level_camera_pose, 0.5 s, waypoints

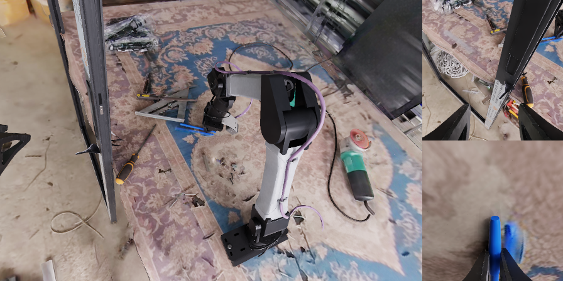R 120 661 448, -14 99 0, -10 -2 -99, 8. L -273 378 197, 29 57 77, 94 -2 -34, 39. Camera 675, 17 84 51, 98 -20 0
R530665362486599500490498401008 L432594299529557577594498466039

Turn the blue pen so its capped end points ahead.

R530655363487599497506498400000 L432594299529557577594498466038
